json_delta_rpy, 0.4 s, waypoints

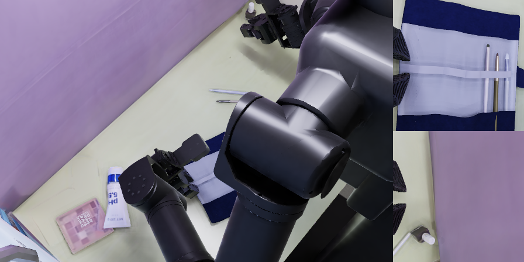R 376 -295 130, 66 -27 -71, -25 -96 14, 16. L 228 145 17, -15 -40 -90, -93 36 -1, 17. Camera -71 500 1220, 29 -36 -89, -78 -62 0

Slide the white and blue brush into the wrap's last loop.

{"right": {"position": {"x": 0.2, "y": -0.1, "z": -0.1}, "rotation": {"roll": 0.0, "pitch": 0.0, "yaw": -0.1}}, "left": {"position": {"x": -3.7, "y": 0.7, "z": -1.3}, "rotation": {"roll": -3.4, "pitch": 2.2, "yaw": -0.6}, "grip": 0.20}}
